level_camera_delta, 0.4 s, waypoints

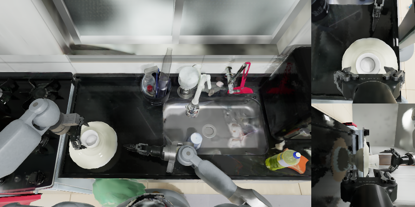R -155 1055 250, -99 7 15, -7 -100 1, 45. L -326 988 282, 25 97 1, 3 0 -100, 102. Camera 1132, -1 91 42, 100 1 0

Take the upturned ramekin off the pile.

R500500500500500500499 L506521498499501500460
